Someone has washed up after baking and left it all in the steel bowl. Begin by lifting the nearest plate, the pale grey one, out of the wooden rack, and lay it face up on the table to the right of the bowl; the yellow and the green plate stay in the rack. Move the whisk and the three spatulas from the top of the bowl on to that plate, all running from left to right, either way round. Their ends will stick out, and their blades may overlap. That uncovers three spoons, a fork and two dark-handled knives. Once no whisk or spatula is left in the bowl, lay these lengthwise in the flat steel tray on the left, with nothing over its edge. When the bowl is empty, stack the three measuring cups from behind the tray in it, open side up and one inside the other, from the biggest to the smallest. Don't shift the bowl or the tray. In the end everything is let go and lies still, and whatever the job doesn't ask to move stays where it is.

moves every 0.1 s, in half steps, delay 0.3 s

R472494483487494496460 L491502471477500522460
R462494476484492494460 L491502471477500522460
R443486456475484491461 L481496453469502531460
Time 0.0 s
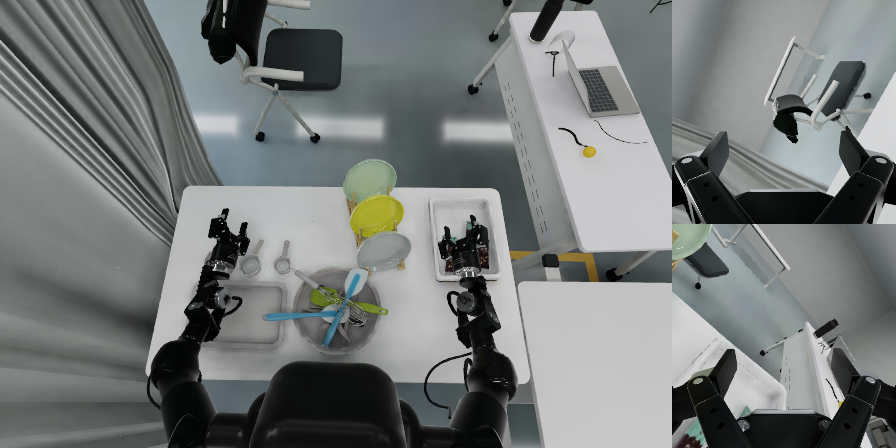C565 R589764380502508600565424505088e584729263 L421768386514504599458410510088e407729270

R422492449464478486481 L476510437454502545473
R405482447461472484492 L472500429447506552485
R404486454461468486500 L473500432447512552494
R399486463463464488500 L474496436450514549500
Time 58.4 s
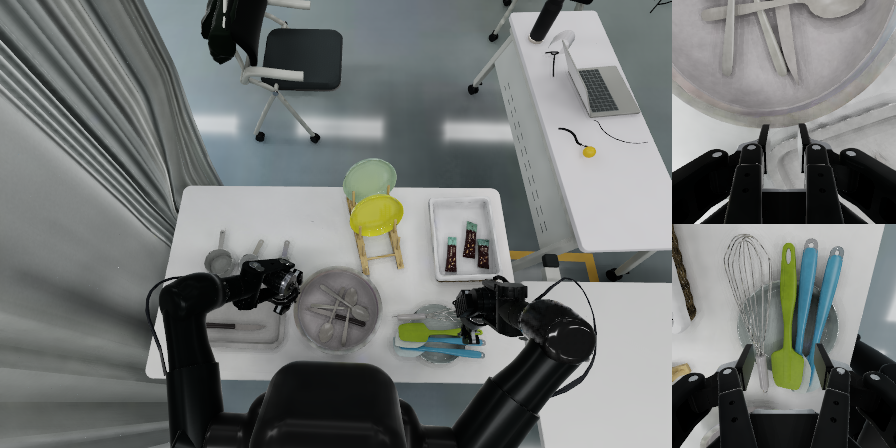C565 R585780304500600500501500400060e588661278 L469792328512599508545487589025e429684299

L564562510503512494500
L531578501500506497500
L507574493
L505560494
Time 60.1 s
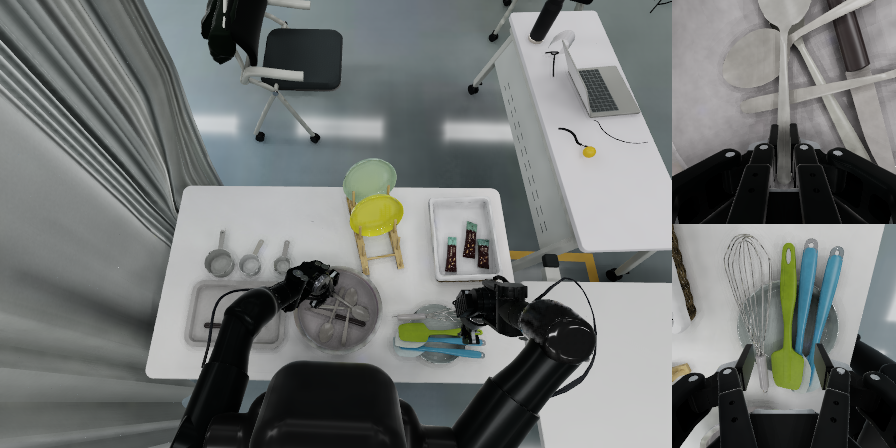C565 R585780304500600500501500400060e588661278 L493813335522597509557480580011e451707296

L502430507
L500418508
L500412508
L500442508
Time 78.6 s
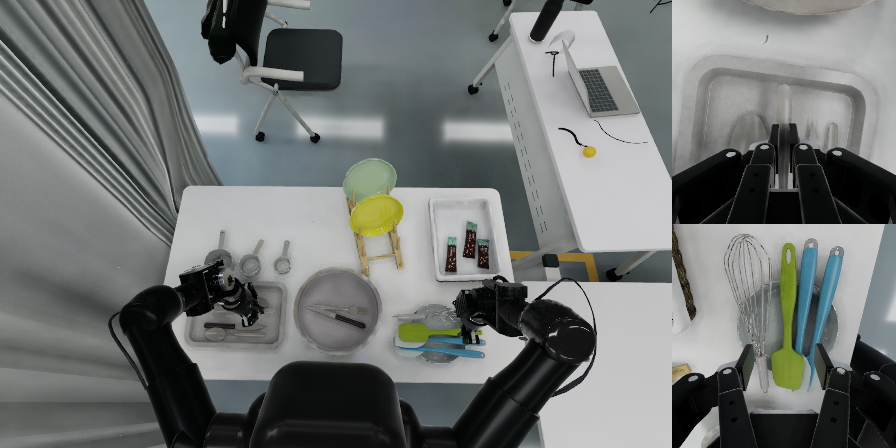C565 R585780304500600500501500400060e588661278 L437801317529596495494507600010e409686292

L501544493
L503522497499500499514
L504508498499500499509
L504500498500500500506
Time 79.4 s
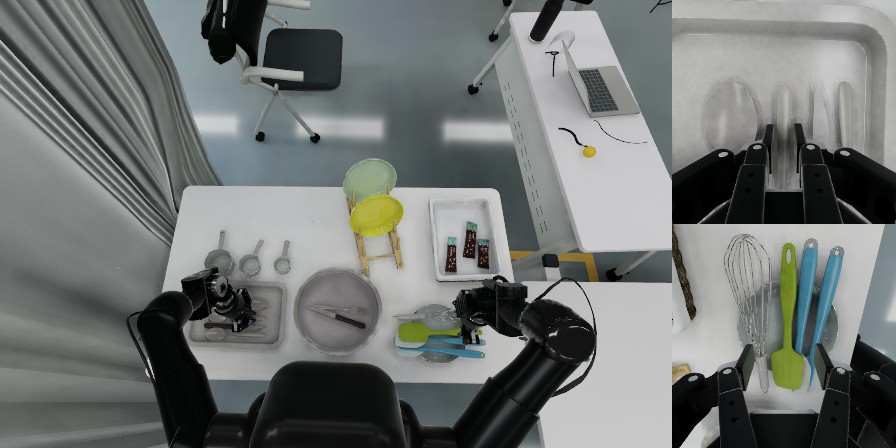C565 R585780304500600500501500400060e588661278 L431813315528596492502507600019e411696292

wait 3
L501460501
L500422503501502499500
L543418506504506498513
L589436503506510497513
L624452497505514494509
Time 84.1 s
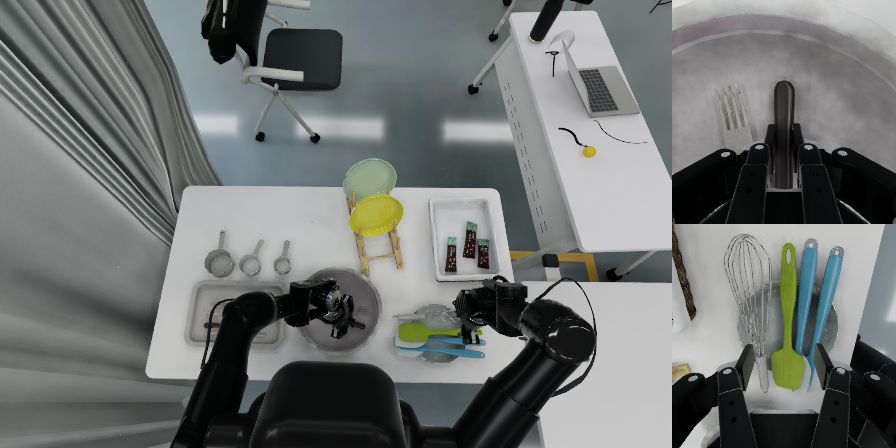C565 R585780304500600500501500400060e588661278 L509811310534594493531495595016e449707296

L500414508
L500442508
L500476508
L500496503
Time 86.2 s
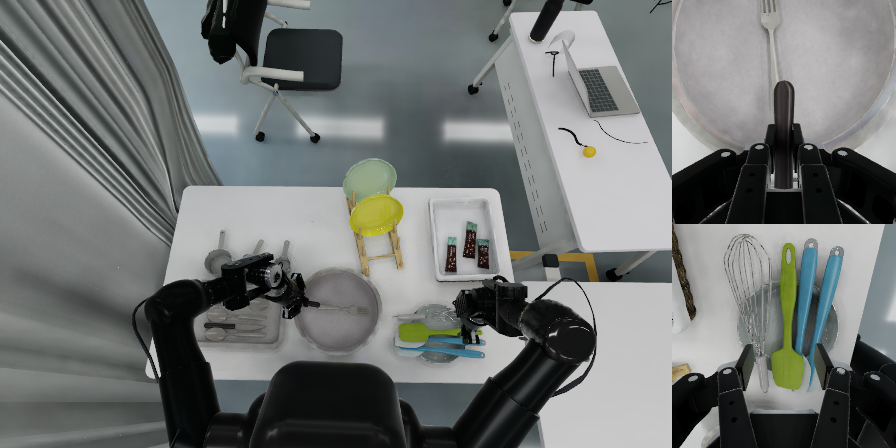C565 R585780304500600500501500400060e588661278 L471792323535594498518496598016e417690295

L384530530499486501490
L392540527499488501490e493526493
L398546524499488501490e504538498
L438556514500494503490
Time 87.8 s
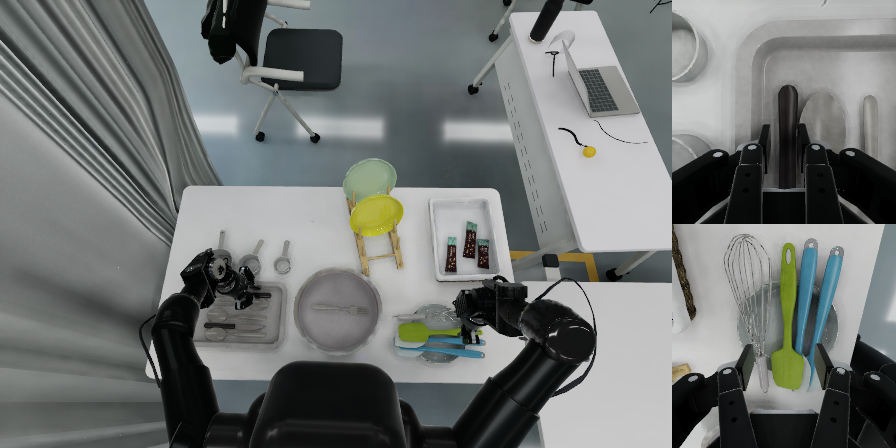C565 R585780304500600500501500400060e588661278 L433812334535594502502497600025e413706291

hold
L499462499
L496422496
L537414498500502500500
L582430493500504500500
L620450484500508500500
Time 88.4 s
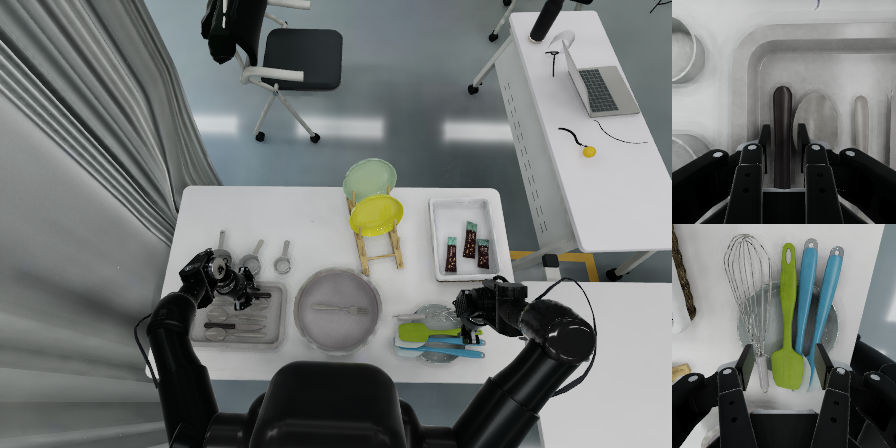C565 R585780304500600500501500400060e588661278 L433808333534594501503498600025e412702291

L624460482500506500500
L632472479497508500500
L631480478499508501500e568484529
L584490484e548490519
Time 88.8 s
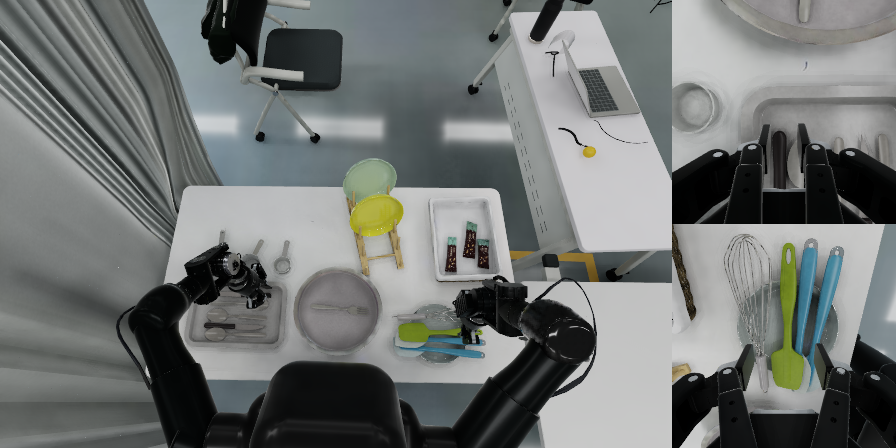C565 R585780304500600500501500400060e588661278 L448796330532595500504498600025e411690293

L531496493
hold
hold
hold
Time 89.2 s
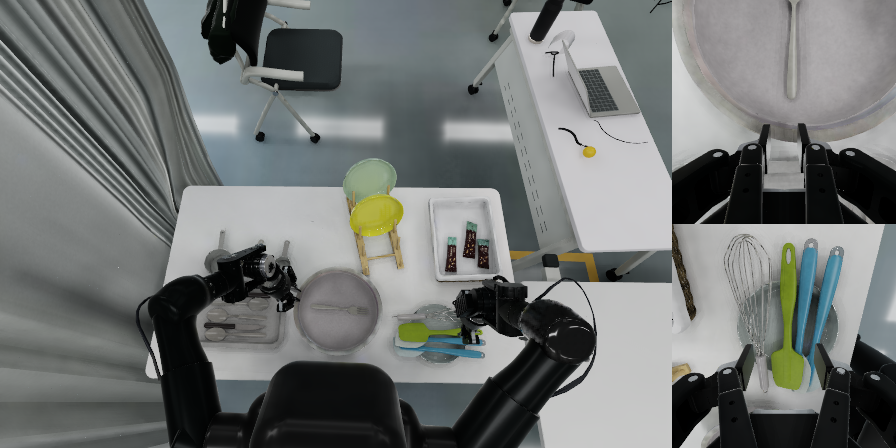C565 R585780304500600500501500400060e588661278 L468792327532595498508499600025e421687297

L549496493499502501500
L598492484
L632506476499508499500
L625528475497508500500
L583558480
L540580485
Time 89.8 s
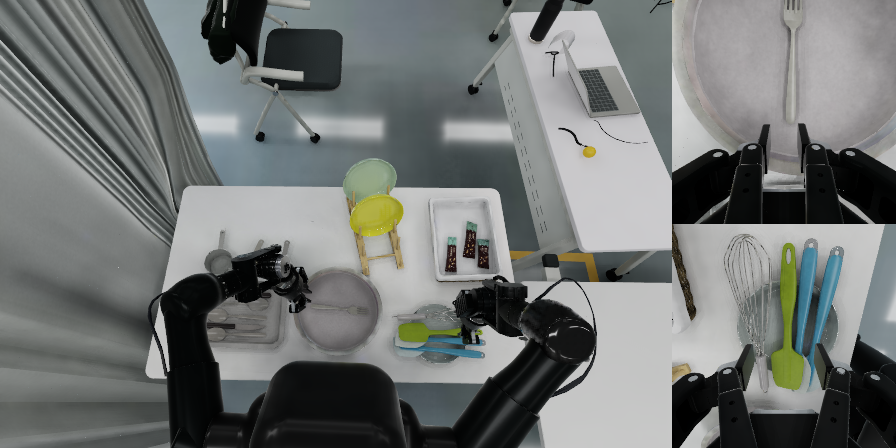C565 R585780304500600500501500400060e588661278 L479792326531595498508500600025e427689298

L512580489
L511566488
L511548491
L511538491
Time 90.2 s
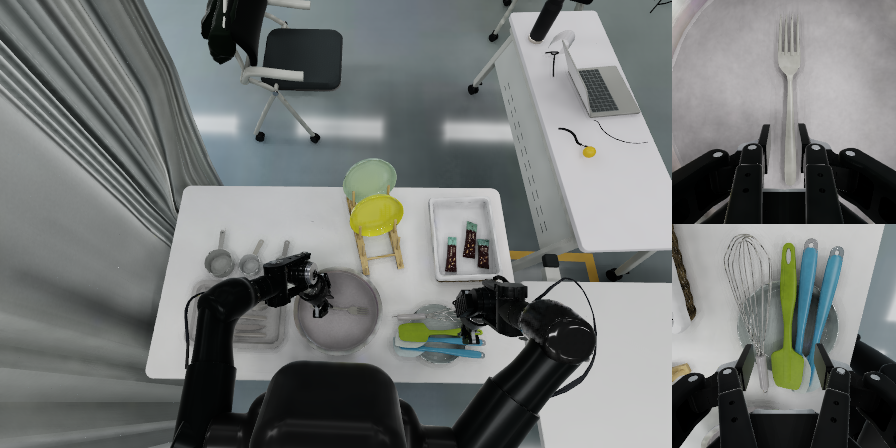C565 R585780304500600500501500400060e588661278 L493803324530595496511500599025e441699299

L510524492
L507516493
L504508496499502499475
L503504497499500499475
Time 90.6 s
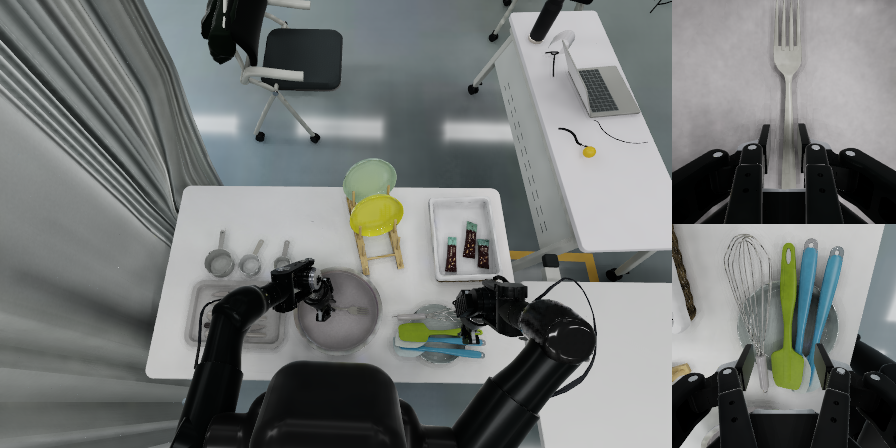C565 R585780304500600500501500400060e588661278 L495812323530595496511501599025e445706297

L501502499500500500486
L501502499500500500493
L501502499500500500493
L501502499500500500493
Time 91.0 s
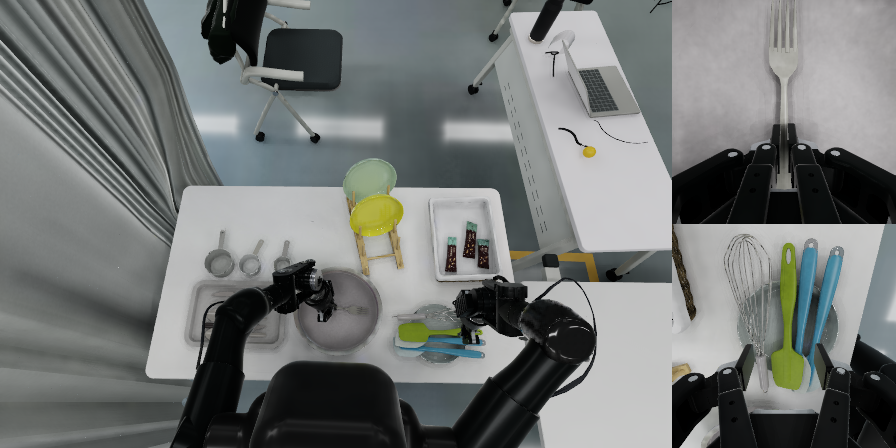C565 R585780304500600500501500400060e588661278 L495813323531595495511501599008e446708296

L500484497
L500466497
L500442503
L502430507
L502418507e465448512
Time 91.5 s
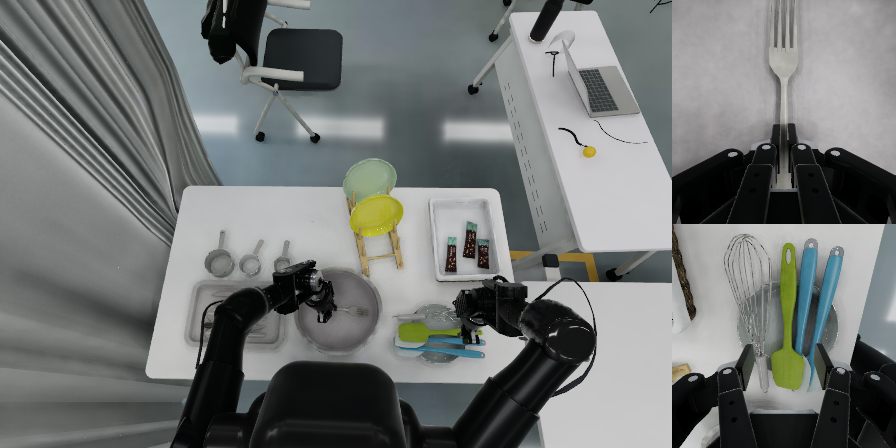C565 R585780304500600500501500400060e588661278 L495812322530595495511501599008e445706297

L502412507e465444509
L499444507
L499478507
hold
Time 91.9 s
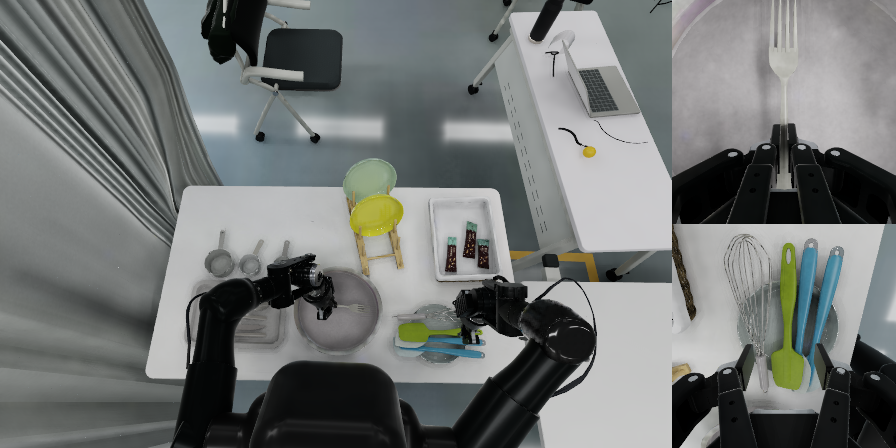C565 R585780304500600500501500400060e588661278 L495798322530595495511502599008e440697299

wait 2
L453492498
L408488498500498500493
L377490505501494501493
L378490503500494500493
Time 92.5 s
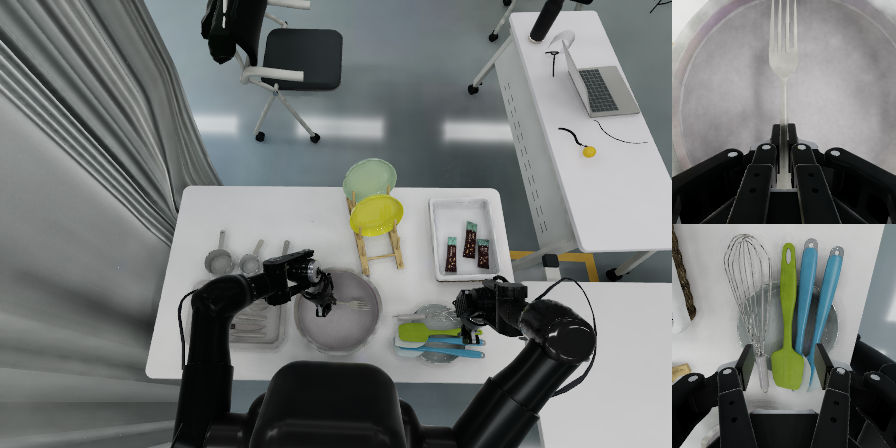C565 R585780304500600500501500400060e588661278 L494793322531595495512501599008e436693299

L377496502500494500493
L378498503500494500493
L378504500500494500493
L377510499499494501493
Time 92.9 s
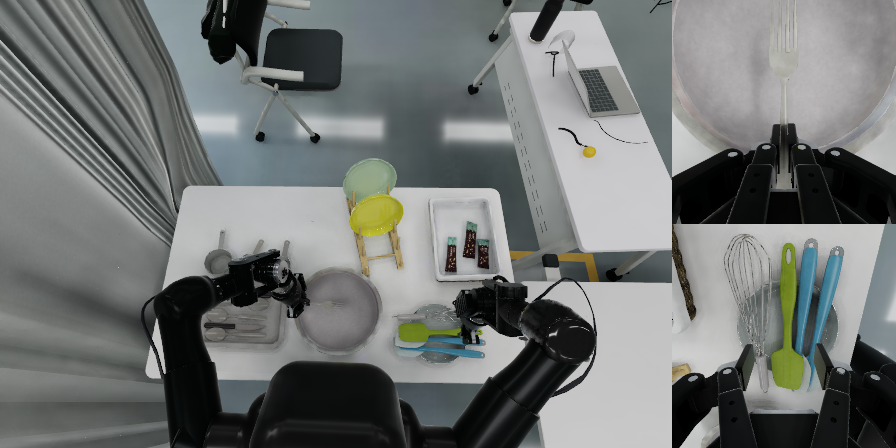C565 R585780304500600500501500400060e588661278 L472792322531595496510501599008e421688297

L377516496499494501493
L378518498500494500493
L378522498500494500493
L378526498499494501493e476510481
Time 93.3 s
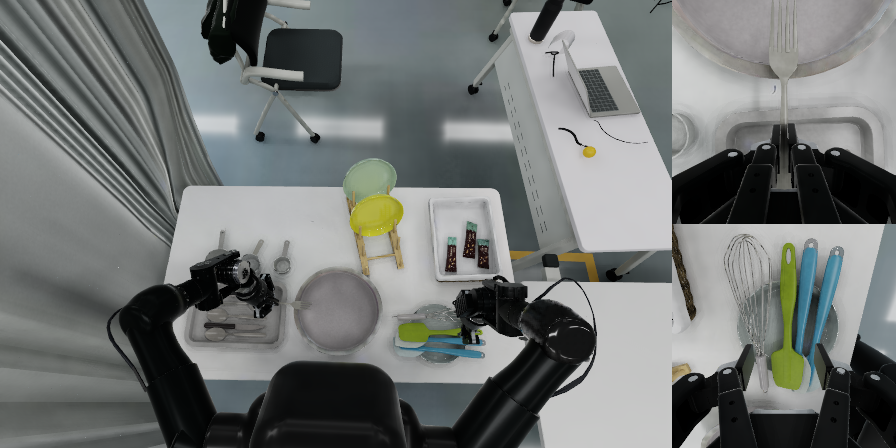C565 R585780304500600500501500400060e588661278 L449792322531595496508501600008e408685291

L385536496499494501493e487520491
L392542497
L432556495
L469568493
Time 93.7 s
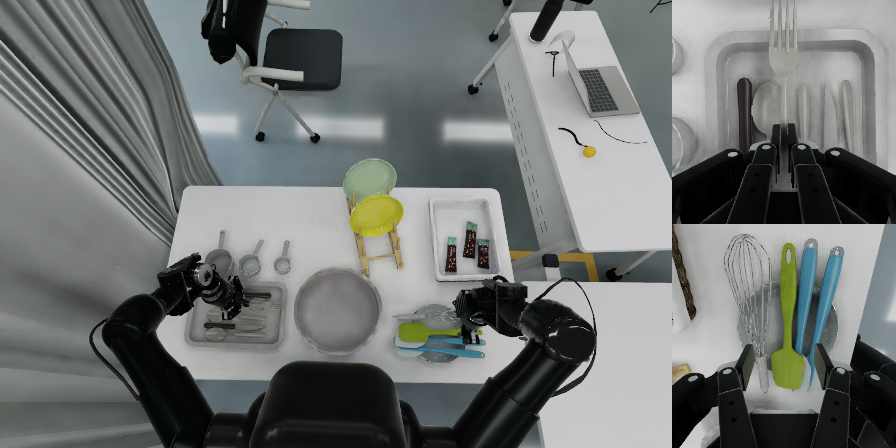C565 R585780304500600500501500400060e588661278 L426797322532595497505501600008e401688286

L500558492
L503544494
L503522497500498500514
L503508497500498500509
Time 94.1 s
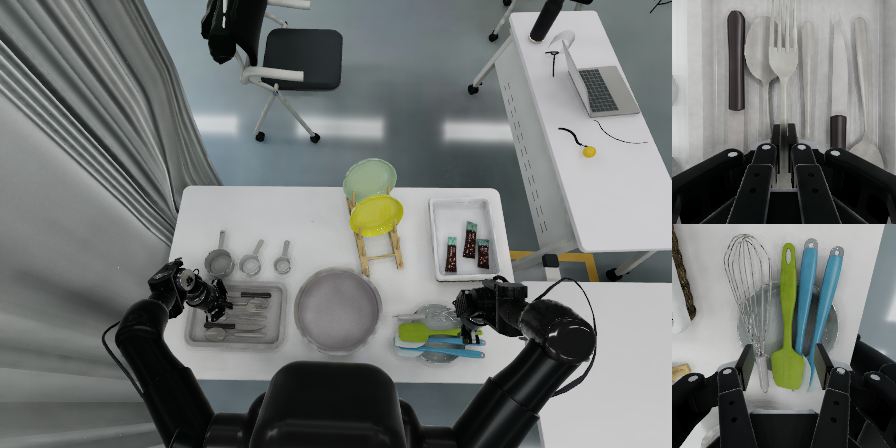C565 R585780304500600500501500400060e588661278 L414807322531595498503501600008e402696286

L501502499500500500506
hold
hold
hold
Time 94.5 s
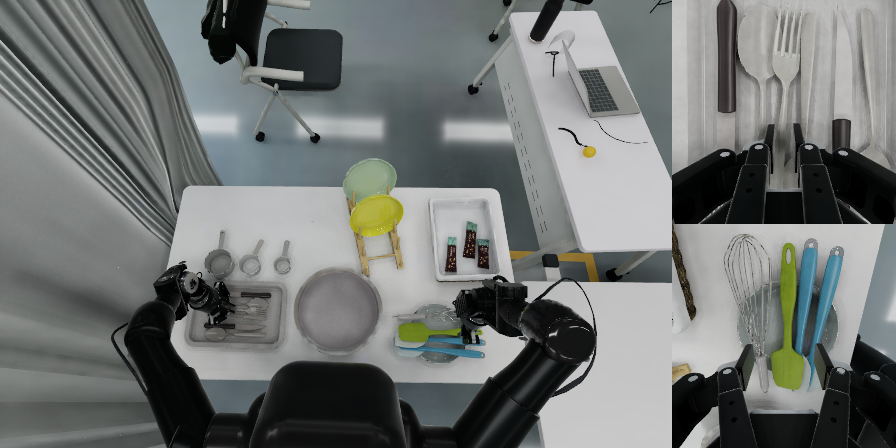C565 R585780304500600500501500400060e588661278 L414811321531595498503501600017e403700286

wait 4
L493464502
L486428504501504501500
L470424530513522509517
L463440550525540514517
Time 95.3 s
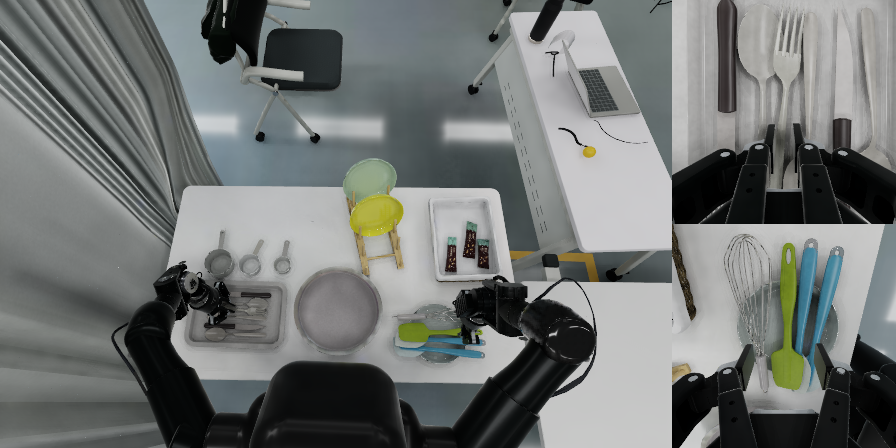C565 R585780304500600500501500400060e588661278 L414810321531595497503502600017e403699286

L465458557526550516512
L466470556525552517500
L466478556524552519500
L467480554524550519500e518482513
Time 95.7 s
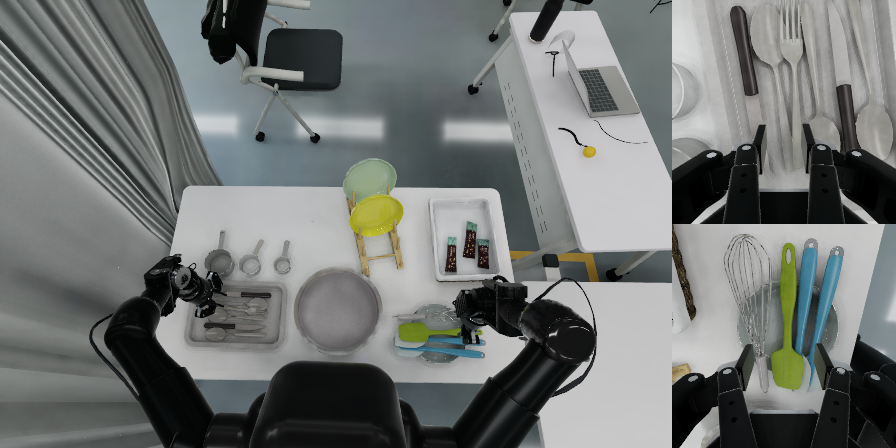C565 R585780304500600500501500400060e588661278 L408798327524597502524492597032e400689286

L466482556521550522500e518488513
L469482555520552523500
L470486557517552523500
L467490551515552525500
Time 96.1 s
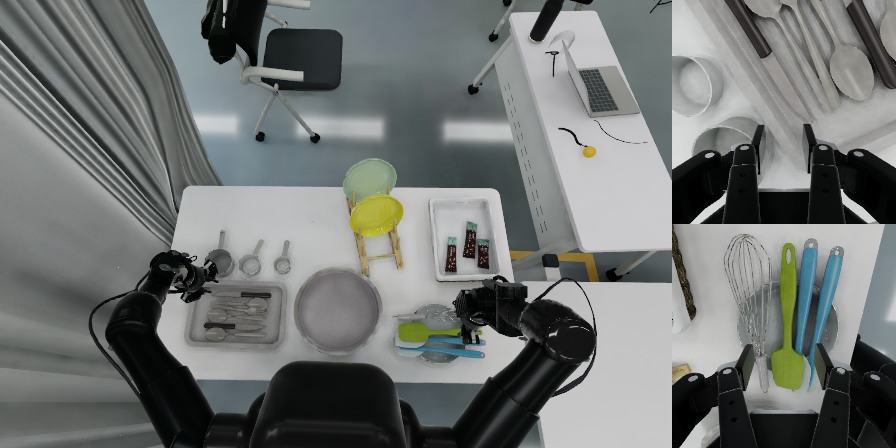C565 R585780304500600500501500400060e588661278 L400794337512599511560484578033e402685287

L467492554514552526500
L466496553514550526500
L480498531508530515500
L495502506502508504500
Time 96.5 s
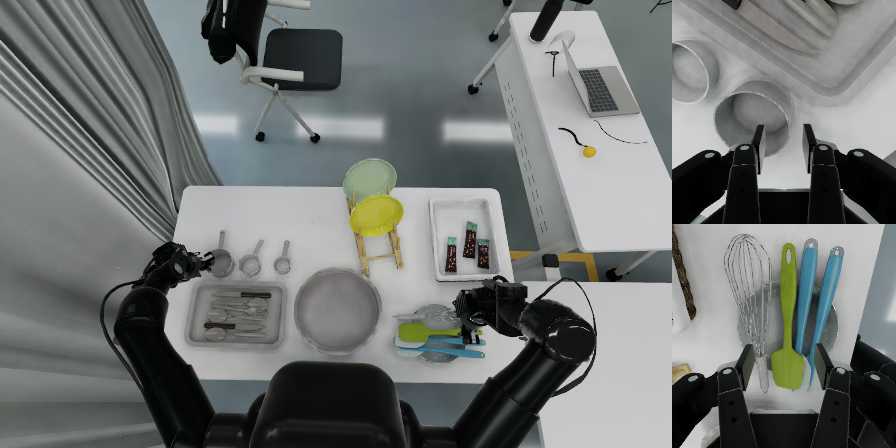C565 R585780304500600500501500400060e588661278 L394792349501598521587489547033e405685289

hold
hold
L497528503
L497556506
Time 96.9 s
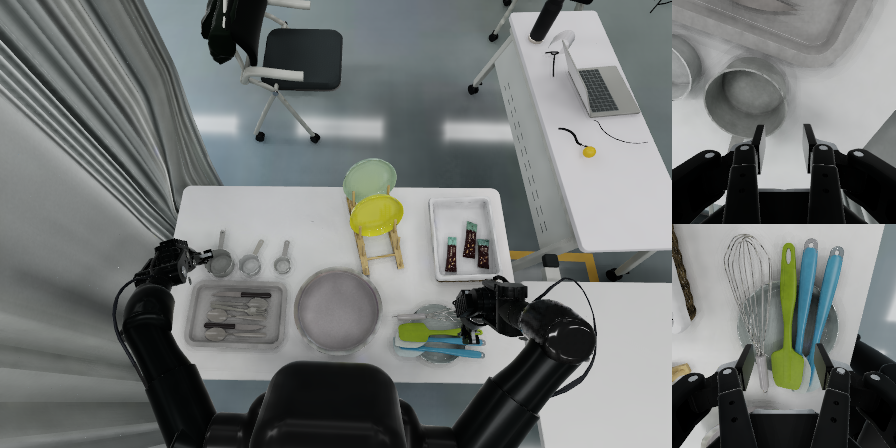C565 R585780304500600500501500400060e588661278 L390791354497597526595495531033e408688291

L501562501
L503554500
L502540504
L502536504
L500522503500500500467
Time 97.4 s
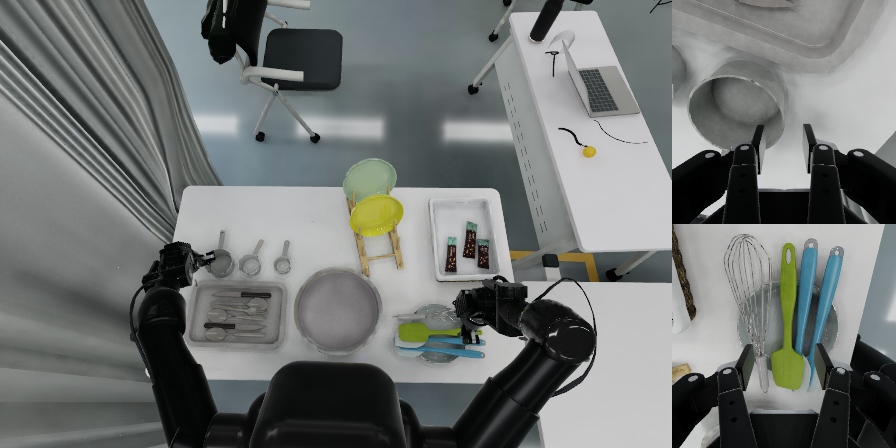C565 R585780304500600500501500400060e588661278 L390800355496596526595495531033e410697291

L501512499499500501466
L501502499500500500479
hold
hold
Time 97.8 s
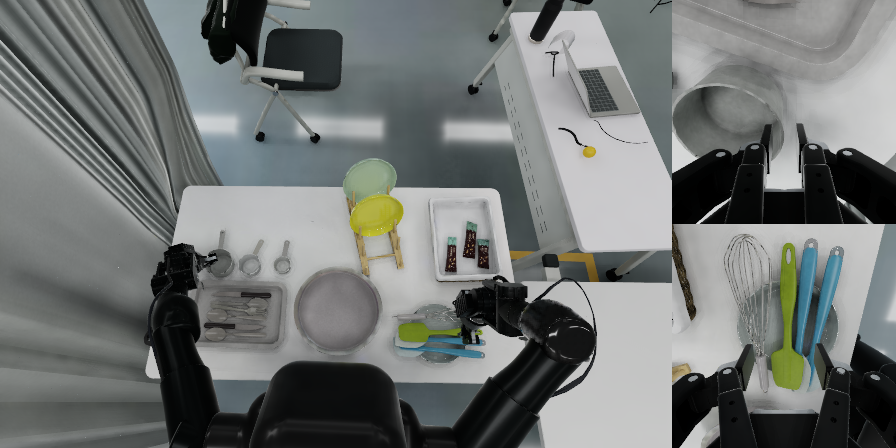C565 R585780304500600500501500400060e588661278 L390805356496597526595496531003e413707291

hold
L501480501
L501458501
L497420506
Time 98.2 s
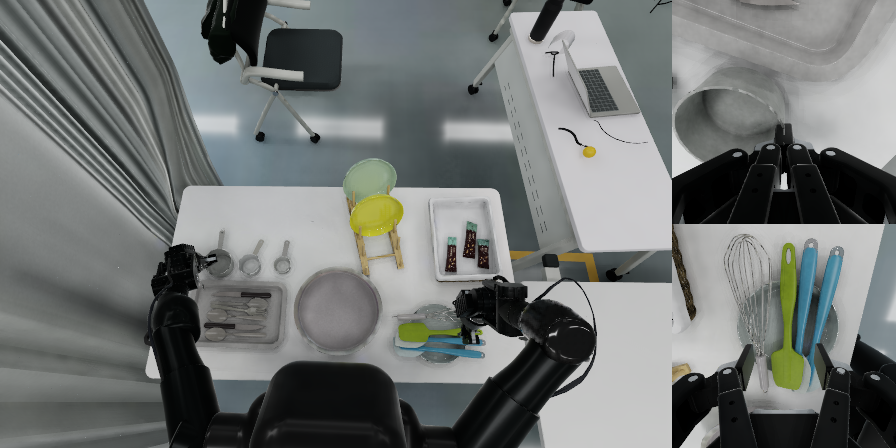C565 R585780304500600500501500400060e588661278 L390805356496597526595496531003e413705291

L495398509
L496428510
L496468510
L497496500
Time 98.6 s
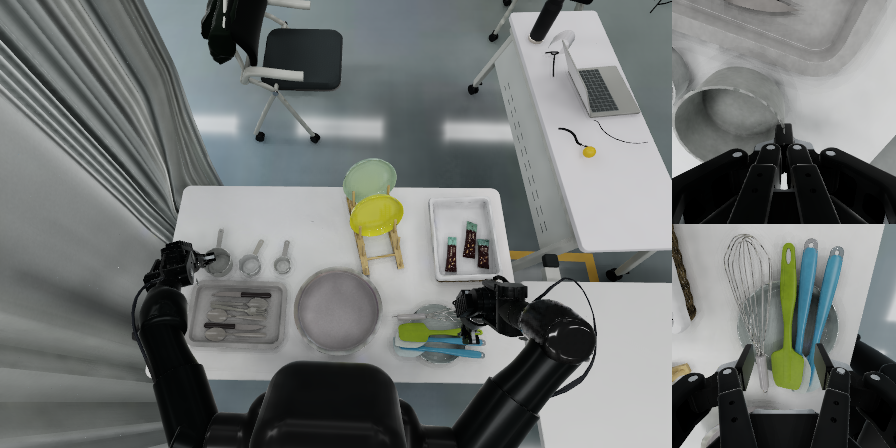C565 R585780304500600500501500400060e588661278 L390796355496597524595496531003e410696292

hold
hold
L539478481
L579458463500504500498
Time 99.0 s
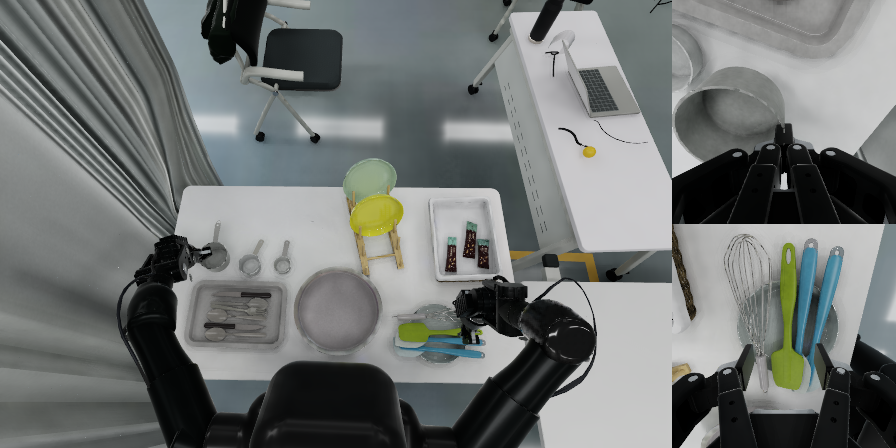C565 R585780304500600500501500400060e588661278 L390790356496597526595495531003e408687291

L610446459500508497498
L606444464503506500498
L610454459501506499498
L613460456501506499498
L614470455501508499498
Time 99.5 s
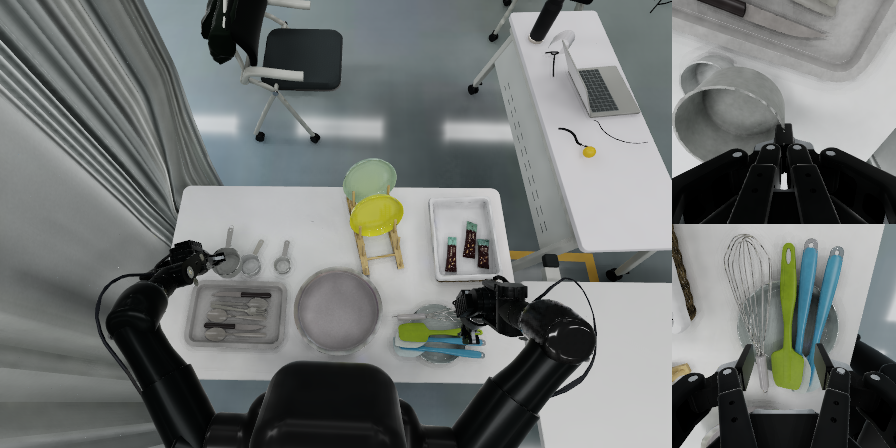C565 R585780304500600500501500400060e588661278 L405783348496597525596497529003e408675289

L617480455501508499498
L615494453500508500498e533492514
L616502449500510500498e545500522
L613516446499508499498
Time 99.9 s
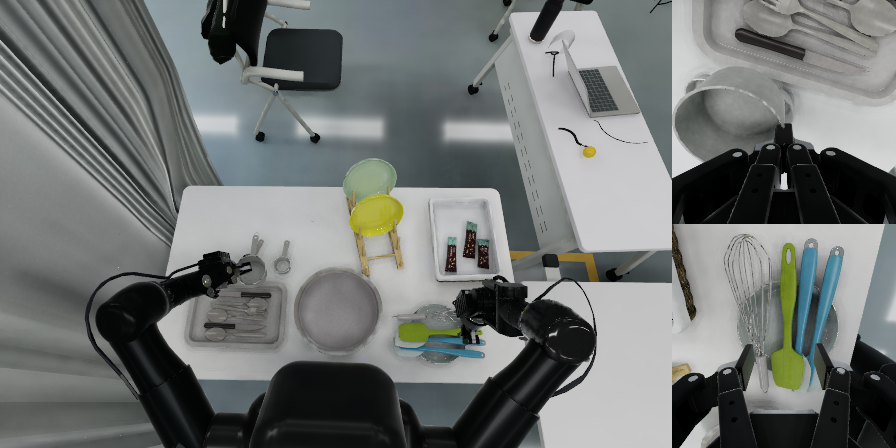C565 R585780304500600500501500400060e588661278 L426777339497597526597496526003e411666288

L612524445497508500498
L611534446497508500498
L609542445497510500498
L605552447499508501498e606540526
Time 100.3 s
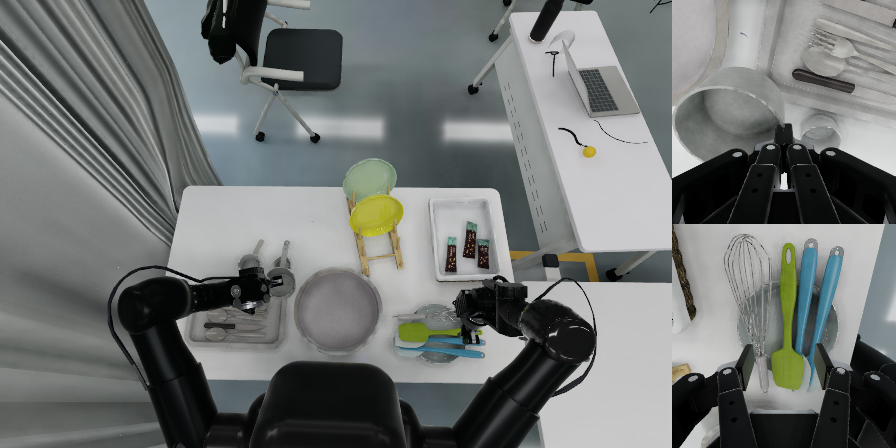C565 R585780304500600500501500400060e588661278 L449777330498596527597496522003e421666293

L602558447499508501498e610548519
L602562450499510501498
L601566448499508499498
L563564463
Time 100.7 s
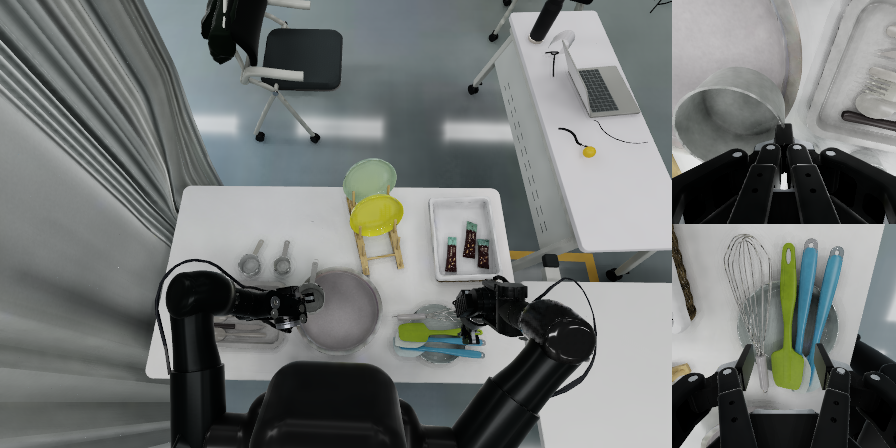C565 R585780304500600500501500400060e588661278 L470786321499596527598496519003e437673298

L527562479
L504550493
L503540494
L501520496499500501514
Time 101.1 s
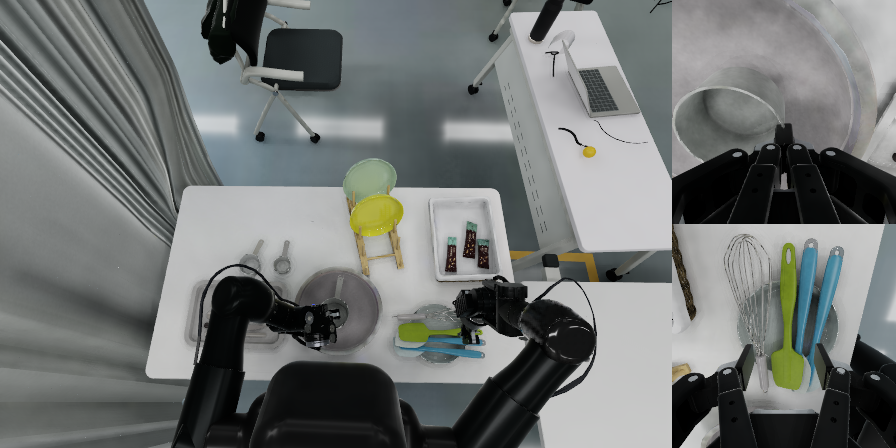C565 R585780304500600500501500400060e588661278 L485798314501596526599495514003e452685299

L500508497499500501511
L500502497500500500508
hold
hold
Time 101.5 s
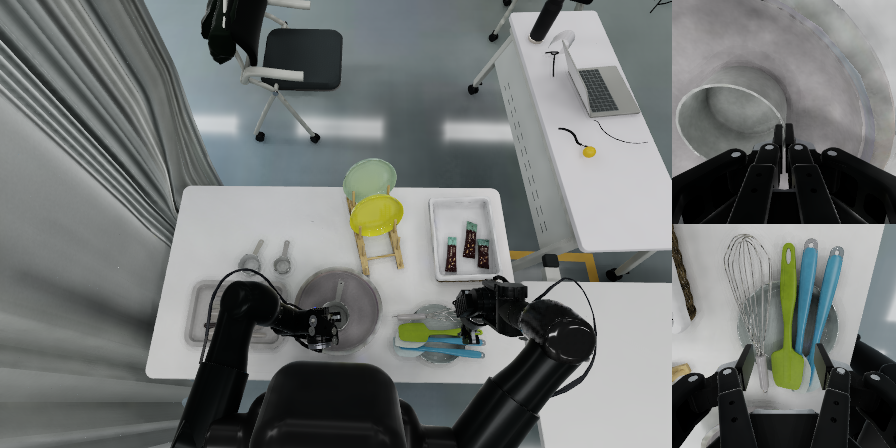C565 R585780304500600500501500400060e588661278 L485804313500597526599496514009e454691299

hold
hold
hold
hold
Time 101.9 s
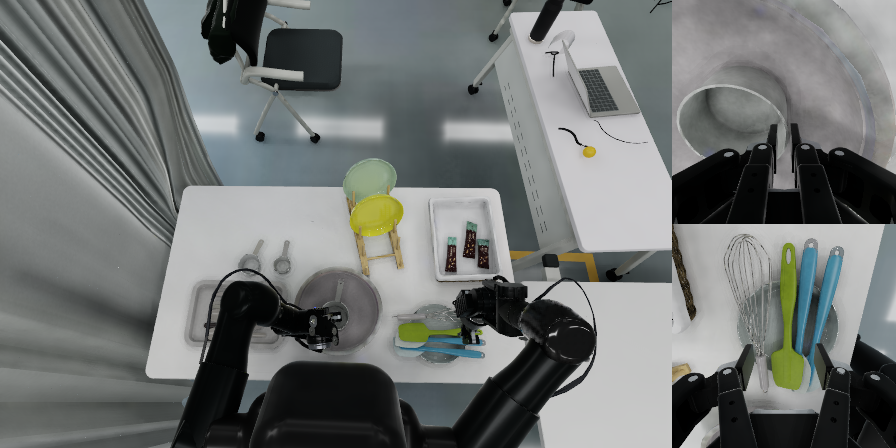C565 R585780304500600500501500400060e588661278 L485804313500596526599496514013e453690299

hold
L497464497
L494428495
L462432527501502499521
L428456553503506500521
L401476567501504501514
L401486567500504500500
L396492570501502499500
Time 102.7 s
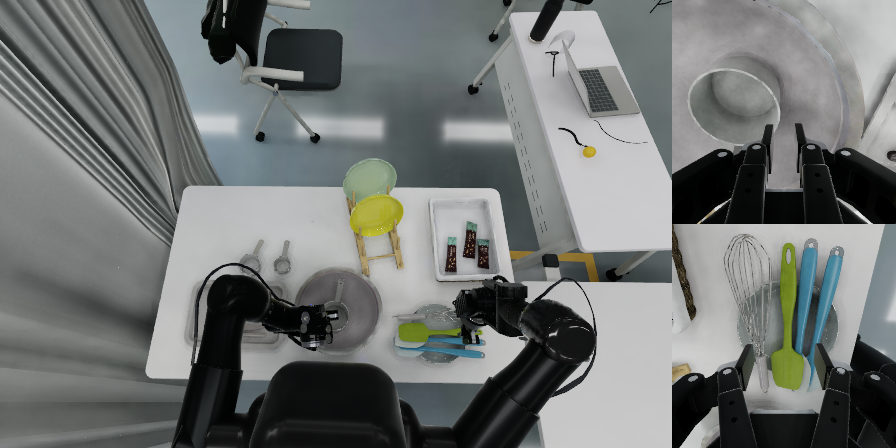C565 R585780304500600500501500400060e588661278 L481794314501597525599496512025e448682299

L397494572503502500500
L396496570501504501500
L399498570500504500500
L396502568501502499500
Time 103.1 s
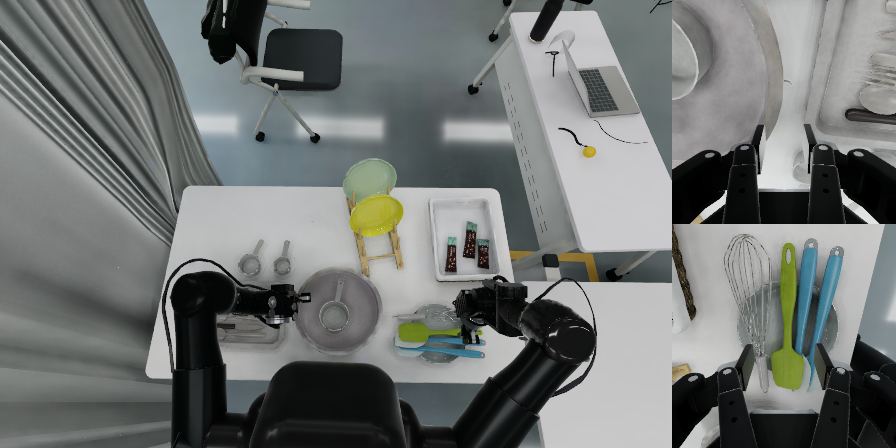C565 R585780304500600500501500400060e588661278 L461792327502597525600496506033e434676299

L396504568503502500500
L394506563501504501500
L397508566500504500500
L396510565500504500500
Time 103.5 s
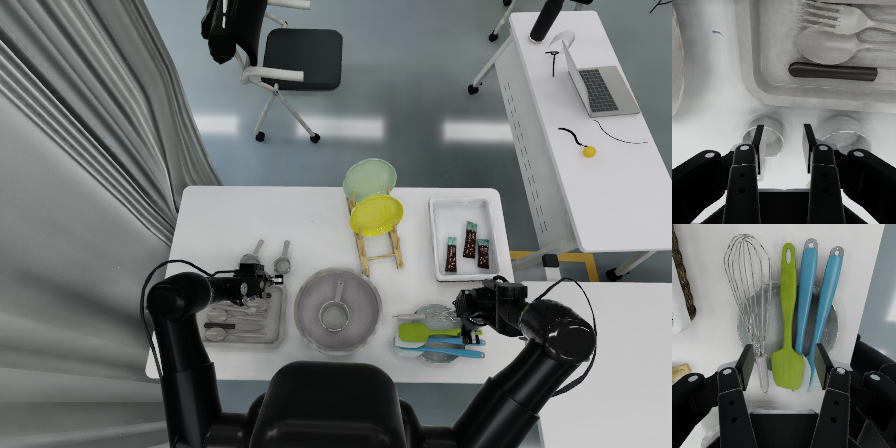C565 R585780304500600500501500400060e588661278 L442793340504597526600495501033e424676297

L394512563501504501500e473560494
L432508536
L472506510
hold
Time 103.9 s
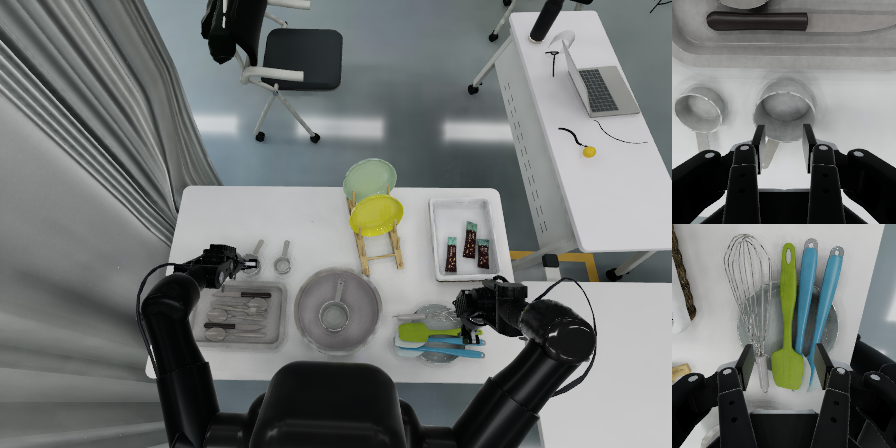C565 R585780304500600500501500400060e588661278 L422794353506597526600495496033e419682296

hold
hold
hold
hold
